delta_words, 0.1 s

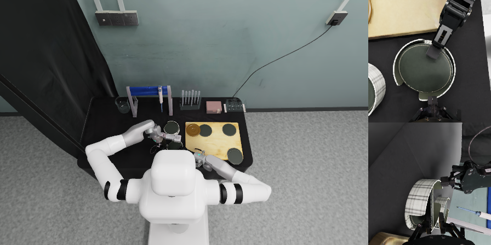R -1 1277 506, -75 41 52, -34 -91 24, 15. L -98 1286 523, 28 96 -2, -8 1 -100, 0. Camera 1329, 2 87 49, 100 -2 0

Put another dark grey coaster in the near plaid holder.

R right 8 up 2 near 5 tipaway 0 open 1 L left 1 down 5 near 1 tipaway 0
